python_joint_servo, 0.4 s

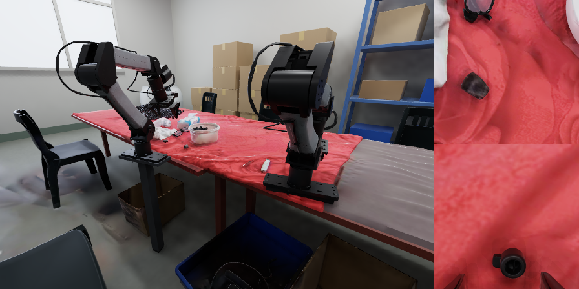R joints -13 42 17 -45 -5 -11, 156 -321 35, 36 0 -93, -2 -100 -1, 40. L joints 5 52 46 -62 0 0, 200 317 154, 40 3 -92, 8 -100 0, 96. Camera -543 -280 331, 86 38 -34, 41 -91 -1
right.servo_j([-0.225, 0.725, 0.301, -0.783, -0.084, -0.187])
right.gripper.move(0.040)
left.servo_j([0.084, 0.899, 0.811, -1.076, -0.003, 0.008])
left.gripper.move(0.096)

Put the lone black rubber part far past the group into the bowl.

right.servo_j([-0.205, 0.789, 0.260, -0.666, -0.067, -0.161])
